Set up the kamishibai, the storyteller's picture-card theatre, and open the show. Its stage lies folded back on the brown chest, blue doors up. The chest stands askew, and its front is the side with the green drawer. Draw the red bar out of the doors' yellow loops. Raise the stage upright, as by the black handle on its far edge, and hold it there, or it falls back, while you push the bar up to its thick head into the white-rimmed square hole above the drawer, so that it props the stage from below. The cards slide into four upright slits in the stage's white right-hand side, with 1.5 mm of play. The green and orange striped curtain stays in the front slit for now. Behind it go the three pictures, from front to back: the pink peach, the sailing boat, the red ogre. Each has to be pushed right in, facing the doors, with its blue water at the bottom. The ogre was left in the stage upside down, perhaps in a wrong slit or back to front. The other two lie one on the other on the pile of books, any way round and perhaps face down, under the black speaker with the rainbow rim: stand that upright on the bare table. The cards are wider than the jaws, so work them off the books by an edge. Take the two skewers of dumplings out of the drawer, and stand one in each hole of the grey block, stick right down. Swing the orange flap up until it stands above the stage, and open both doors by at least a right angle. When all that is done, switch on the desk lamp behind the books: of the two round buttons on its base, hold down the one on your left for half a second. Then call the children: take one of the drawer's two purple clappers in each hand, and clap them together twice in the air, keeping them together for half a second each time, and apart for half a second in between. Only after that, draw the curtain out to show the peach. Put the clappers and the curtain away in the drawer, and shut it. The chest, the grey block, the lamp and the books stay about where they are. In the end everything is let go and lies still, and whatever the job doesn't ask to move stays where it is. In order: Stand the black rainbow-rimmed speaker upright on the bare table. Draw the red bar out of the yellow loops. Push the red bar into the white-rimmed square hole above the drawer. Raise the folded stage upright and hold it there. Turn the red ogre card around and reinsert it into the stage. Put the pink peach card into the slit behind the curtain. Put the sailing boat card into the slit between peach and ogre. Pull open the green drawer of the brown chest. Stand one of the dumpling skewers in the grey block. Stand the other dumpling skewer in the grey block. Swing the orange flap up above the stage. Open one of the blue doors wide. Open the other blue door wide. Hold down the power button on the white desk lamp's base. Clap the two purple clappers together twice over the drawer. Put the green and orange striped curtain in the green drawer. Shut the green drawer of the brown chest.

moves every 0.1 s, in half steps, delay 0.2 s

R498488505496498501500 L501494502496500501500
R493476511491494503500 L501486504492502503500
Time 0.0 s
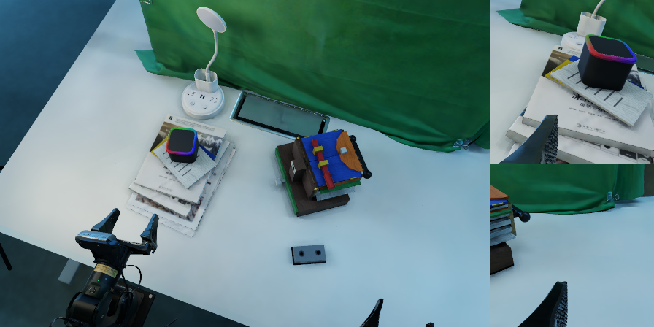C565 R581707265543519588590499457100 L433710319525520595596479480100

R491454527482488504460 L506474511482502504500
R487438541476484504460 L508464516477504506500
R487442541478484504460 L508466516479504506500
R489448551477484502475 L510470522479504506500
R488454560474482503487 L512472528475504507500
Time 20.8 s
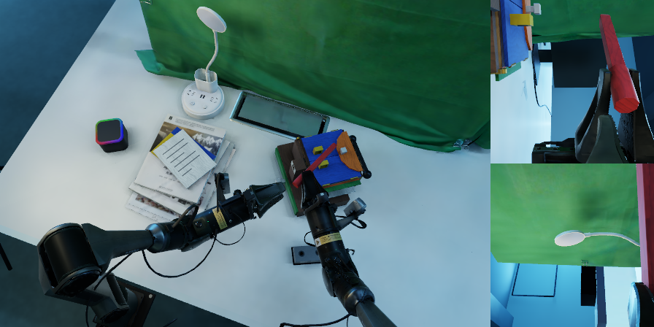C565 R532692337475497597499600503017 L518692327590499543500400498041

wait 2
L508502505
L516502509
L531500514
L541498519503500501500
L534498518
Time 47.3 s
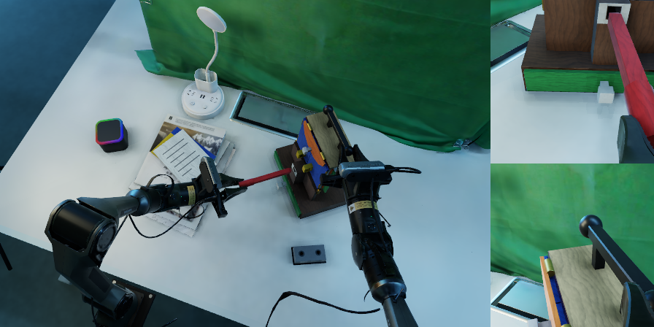C565 R554680348496516599600503504024 L497723342589536529532499405017

R497504503
R499504503 L503500501504500501490
R498504501 L506500500510500503490
R498504501 L507502502510500503490
R499504503 L504502501
R499504503
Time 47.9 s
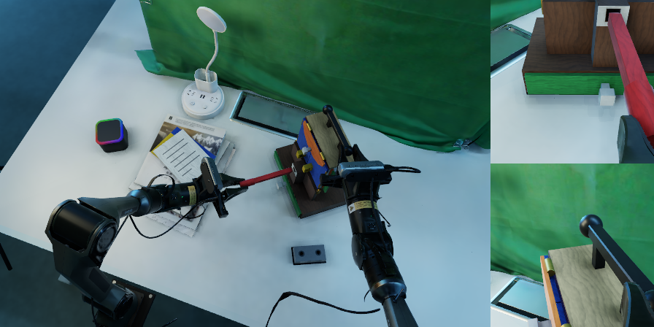C565 R554680348496516599600502504024 L497723342589535530531502405017

R499504503 L500504500
R499504503 L501504502
R499504503 L503504501
R499504503 L503504501
R499504503 L503502501
R499504503 L505504502
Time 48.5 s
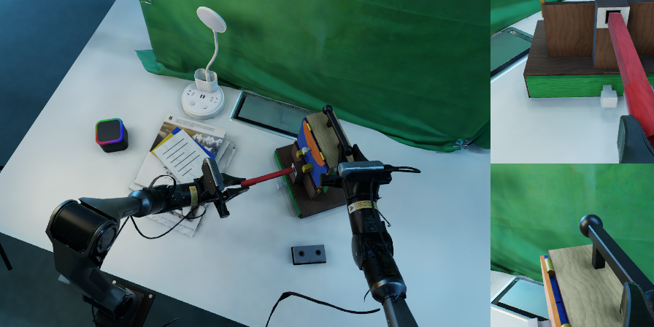C565 R554680348496516599600502504024 L498723342588535531531504405017

R499504503 L505504502
R499504503 L506502504
R499504503 L506502504
R499504503 L506504504
R499504503 L507506502
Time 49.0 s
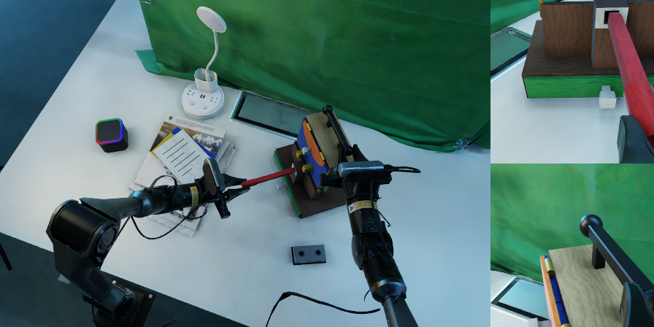C565 R554680348496516599600502504024 L498723342588535531531504405017

R499504503 L504506505
R499504503 L503506509
R499504503 L502502510
R499504503 L502498510
R499504503 L504498505
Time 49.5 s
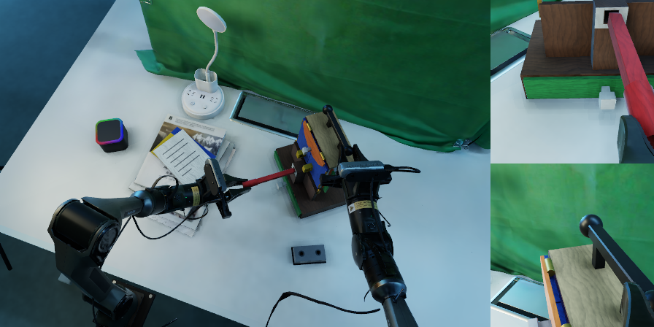C565 R554680348496516599600502504024 L499723342588535531531504405017

R499504503 L504498501
R499504503 L504500501
R499504503 L505500502
R499504503 L506500504
R499504503 L506500506
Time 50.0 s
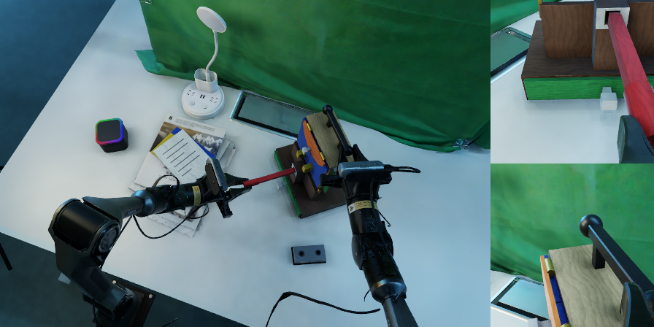C565 R554680348496517599600502504024 L500723342588536531531504405017

R499504503 L509500507
R499504503 L511502507
R499504503 L515500507
R499504503 L520500508
R499504503 L517500507
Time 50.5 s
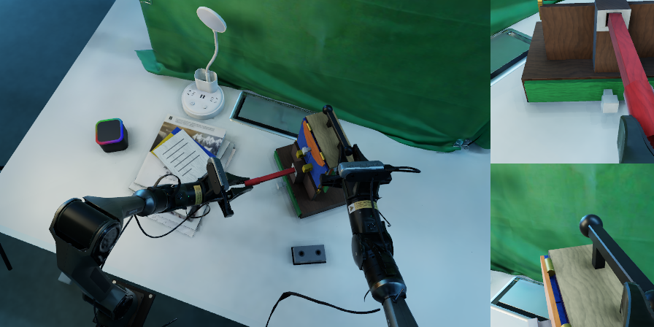C565 R554680348496517599600502504024 L501723343588536531531505405017

R499504503 L517500507
R499504503 L518500508
R499504503 L520500508
R499504503 L522500507
R499504503 L522500507
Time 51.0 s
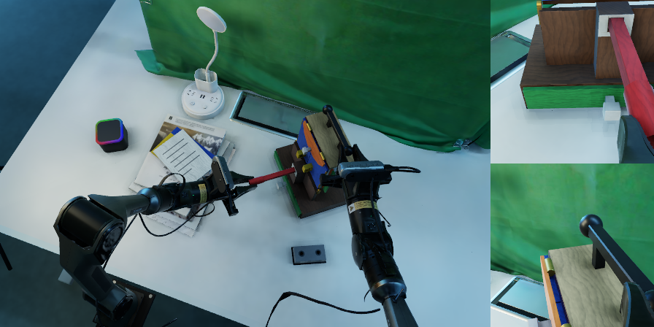C565 R554680348496517599600502504024 L503723344588536531531505405017

R499504503 L520500508
R499504503 L520500508
R499504503 L522500507
R499504503 L522498507
R499504503 L522498507
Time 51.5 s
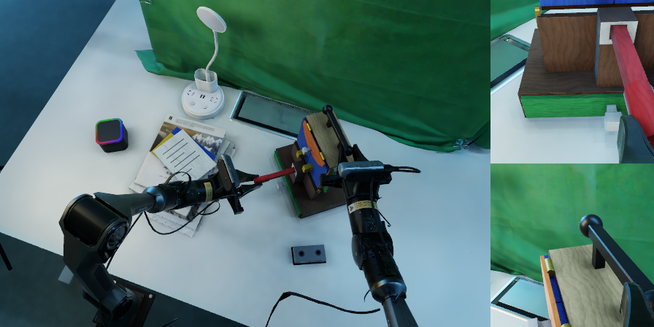C565 R554680348496517599600502504024 L507723345588536531531505405017

L522498507
R499504503 L522500507
R499504503 L522500507
R499504503 L524498508
L524498506
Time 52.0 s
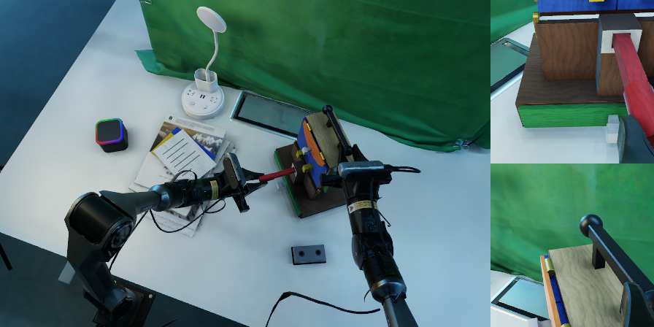C565 R554680348496517599600502504024 L510723346588536531531505405017

R499504503 L522498507
R499504503 L519498506
R499504503 L519498506
R499504503 L522498507499502496490
R499504503 L522498507
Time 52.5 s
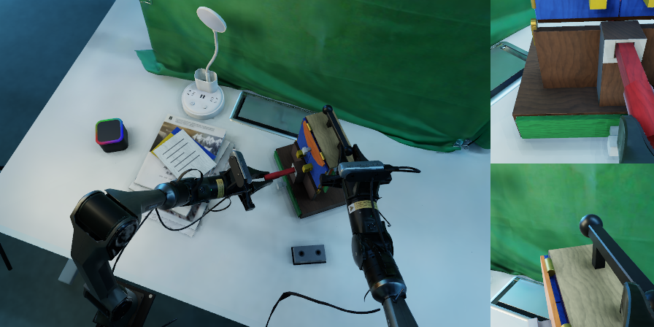C565 R554680348496517599600502504024 L513723347588536531531505405017

R499504503 L524498506
R499504503 L524498506
R499504503 L524498506
R499504503 L524496506
R499504503 L524496506
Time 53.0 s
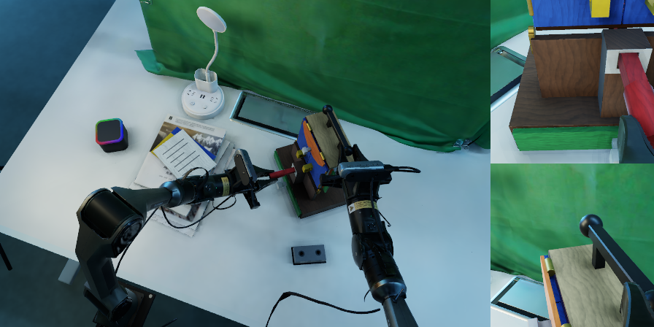C565 R554680348496517599600502504024 L517724348588536531531505405017

R499504503 L524496506
R499504503 L524496506
R499504503 L521498505
R499504503 L518496504
R499504503 L518496504
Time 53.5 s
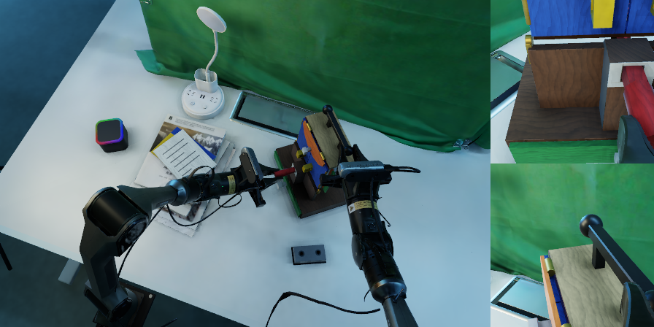C565 R554680348496517599600502504024 L520724349588536531531505405017

R499504503 L519496506
R499504503 L521496505
R499504503 L521496505
R499504503 L521496505
R499504503 L516496503
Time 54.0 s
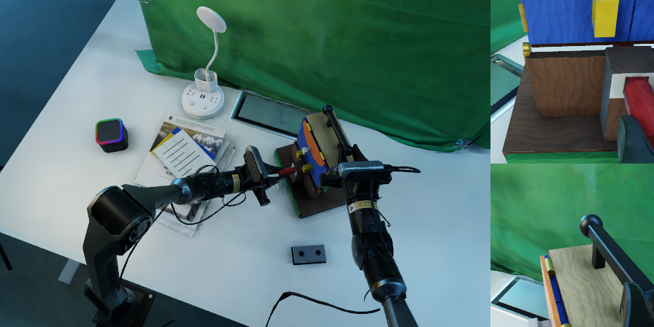C565 R554680348496517599600502504024 L523724350588536531531505405017

R499504503 L500500500500500500490
R499504503
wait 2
R501504502
R503504503499502503500
R508506504500502506500 L500500500500500500515
R511508507499502509500 L500500500500500500515
R515508507500502511500 L493496498500500500512
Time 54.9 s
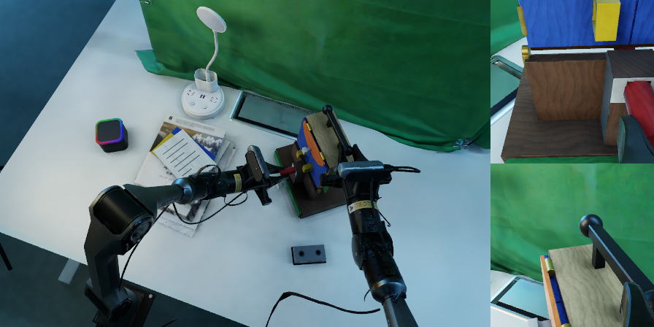C565 R554680348496517599600501504024 L524724350588536531531505405018

R518508508498502511500 L485494495
R515508507499504509500 L471488489
R513508506501504508500 L460484489
R510506505500504506500 L458484490
R510506505500504506500 L471488491
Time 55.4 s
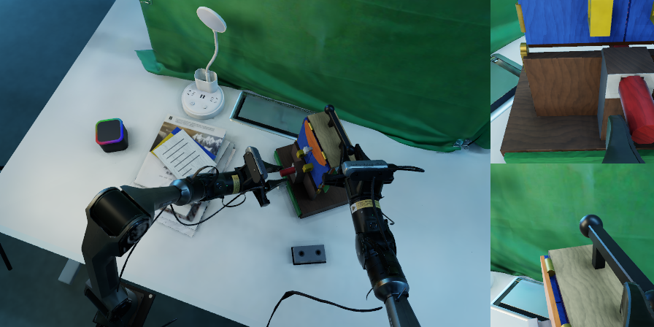C565 R555681348495517598600505504024 L522723349588537531531505405030

R510506505500502506517 L476490492
R510506505500504506517 L478490493
R512504504500504506511 L478488493
R513492500504504505500 L478490493
R510488498503502503500 L478490493
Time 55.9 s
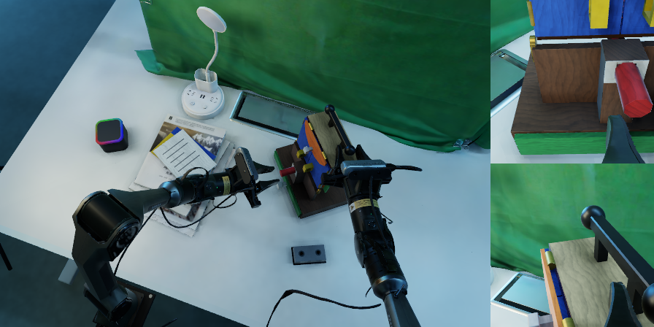C565 R555683349495519598600506504040 L516721348588537531532505405030

R508488497 L478490493
R508490497 L481492494
R506490498 L487494494
R501490497 L492496496
R499492498 L495496498
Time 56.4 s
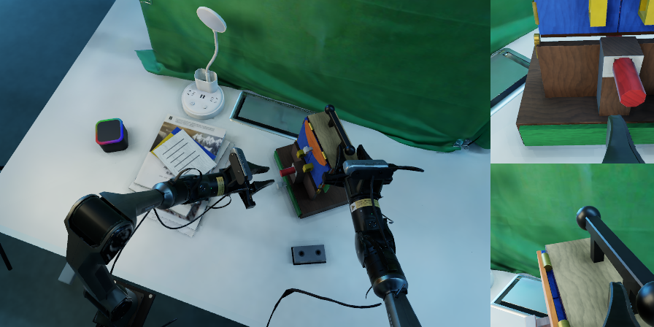C565 R555683349495519598600508503040 L513720347588537531532505405030

R499494498 L495496498
L495496498
L495498498
hold
hold
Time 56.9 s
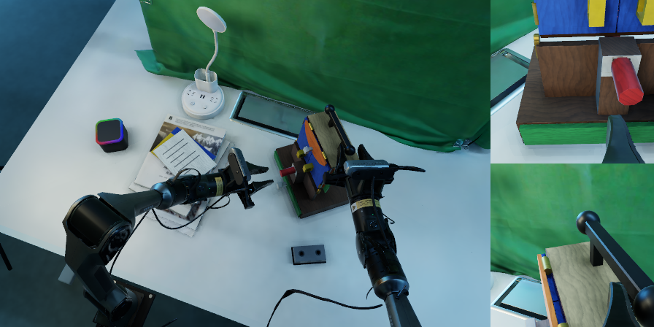C565 R556682349495518598600507504040 L513719347588536531531505405030

hold
R500498487 L493496498
R502496476 L485494495
R504498452499502503500 L488496496
R506502434498502505500 L495498498
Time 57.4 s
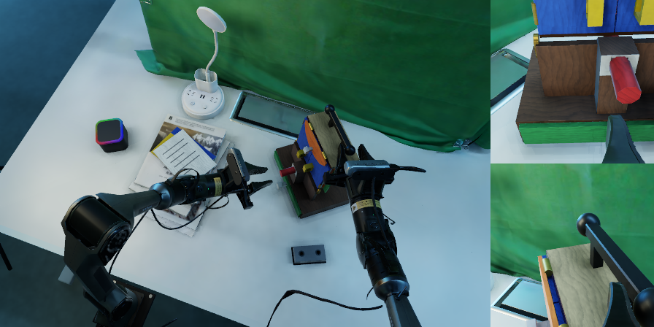C565 R556681348495517598600507504040 L512719346588536531531505405030

R511506441493506515500
R515510459488508526500
R520518478483512536500
R526528489480514544500
R526530495478516544500
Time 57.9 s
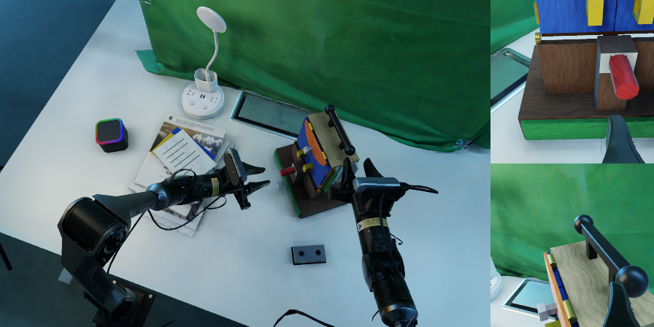C565 R557678338496517598599516501040 L511718346588536531531505405030

R527524499480518545500
R529516498482520545500
R529516498482522545500
R530518495482522545472
R530518495484524544472
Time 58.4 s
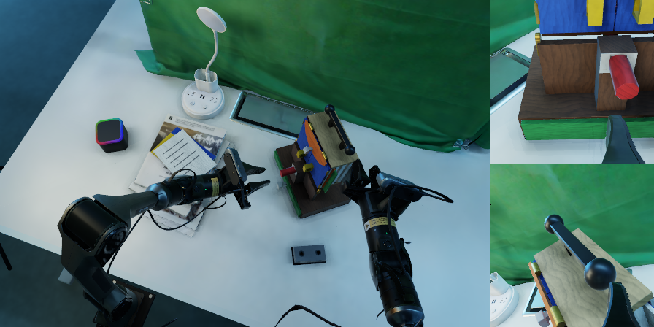C565 R562681337501527596588545486040 L511718346588536531531505405030

R530522494485524546484
R529526492485526546500
R525532493485524546500
R523536492485524546500
R519540493485524548500
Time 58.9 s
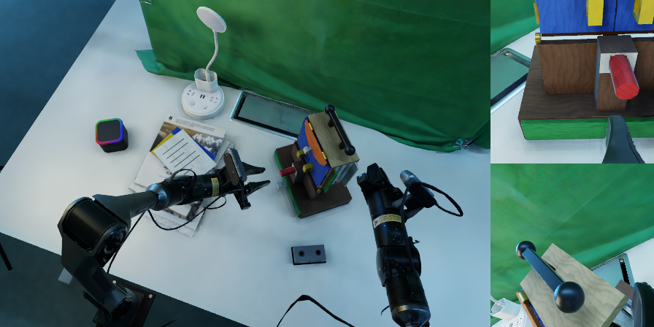C565 R568683336507536593568566469012 L511718346588536531531505405030

R517546494485524548500
R512548493485524548500
R511550494483524548500
R508548493483524548500
R506548494483522548500
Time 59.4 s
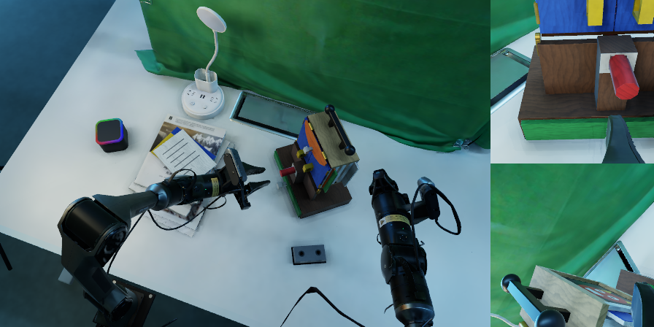C565 R572687335510544589539581456012 L511718346588536531531505405030

R504546492486522550500
R502546493486522550500
R497544492486522550500
R495544493486522550500
R494542494486520550500
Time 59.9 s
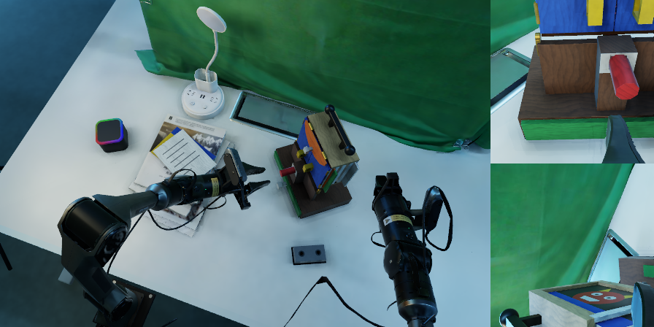C565 R574692333509551585508585448012 L511718346588536531531505405030

R492540495486520550500
R489538493486520550500
R485536495486520550500
R483534495487520552500
R482532496487520552500
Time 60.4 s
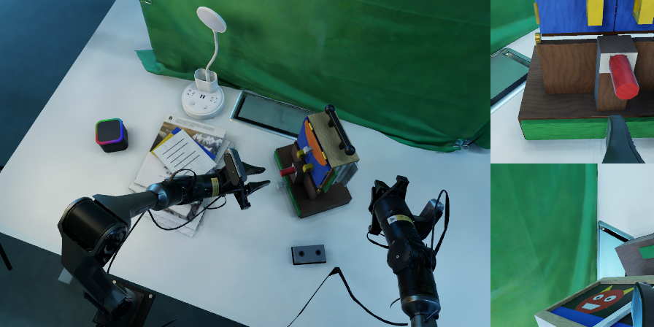C565 R573697332504558581470578445012 L511718346588536531531505405030

R482530496487520552500
R480528497489518553500
R478526497489518553500
R476524498489518553500
R474522499487518553500
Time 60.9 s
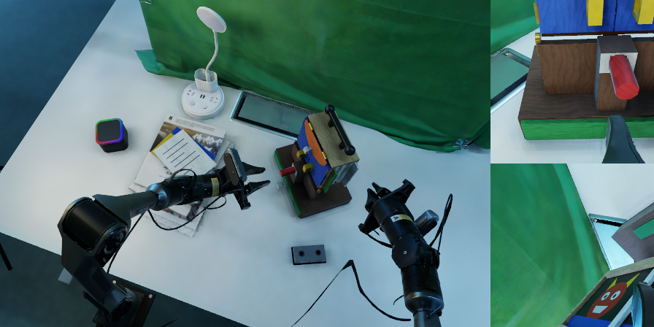C565 R572700332497562579439561449012 L511718346588536531531505405030

R474518499489516553500
R473514501490516555500
R471512502490516555500
R472508504490516555500
R472506504492516554500
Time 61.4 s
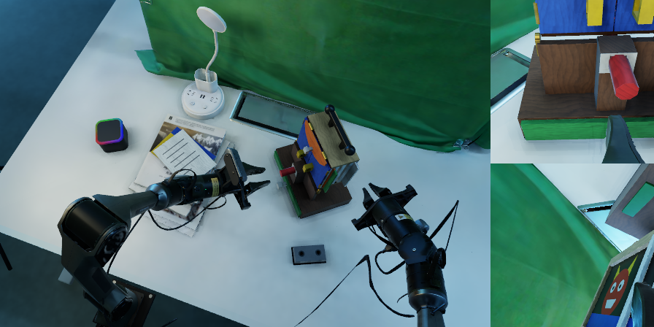C565 R569701332487562578417536458012 L511718346588536531531505405030

R472502506492514554500
R472500506494512553500
R476504504493508539500
R478504504494504530500
R482506502494502524500
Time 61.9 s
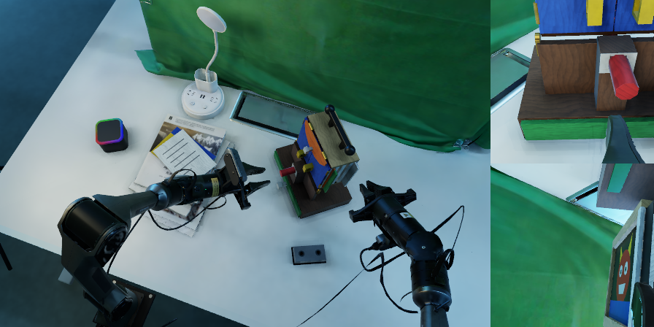C565 R567699333479558579405507469012 L511718346588536531531505405030

R484508502496500518500
R485508501497498514500
R485510499495496510500
R485512499495496508500
R485512499495496508500
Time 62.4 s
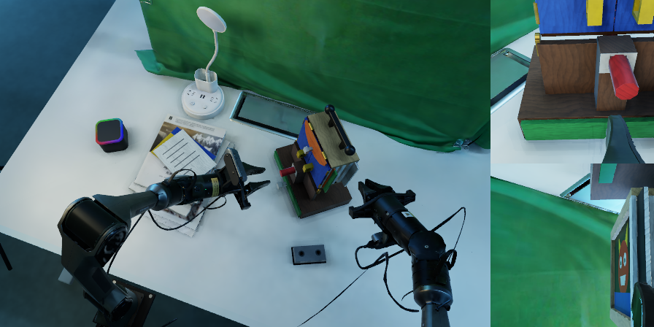C565 R566698334476556579404499472012 L511718346588536531531505405030

R489510500496496506500
R491504499
R496500499
hold
hold
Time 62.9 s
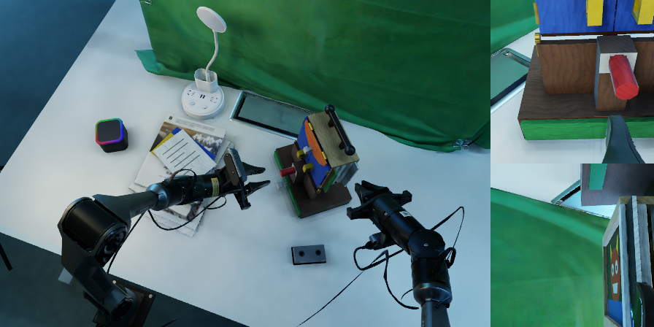C565 R564700333473557577405495470012 L511718346588536531531505405030

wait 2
R498502507
R495506515
R490510525
R488512532501498502500
R492508524
R498504518
